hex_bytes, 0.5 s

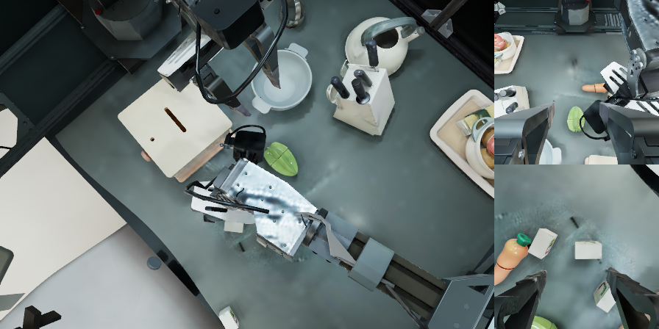R -12 629 -15, 0 98 -19, -99 2 13, 63. L 13 435 147, 57 60 -56, -70 -1 -72, 50. Camera 713, 0 99 13, 100 0 0

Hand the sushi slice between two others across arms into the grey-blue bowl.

7F781684F8027FC7EB0007FC8047FA800800800366
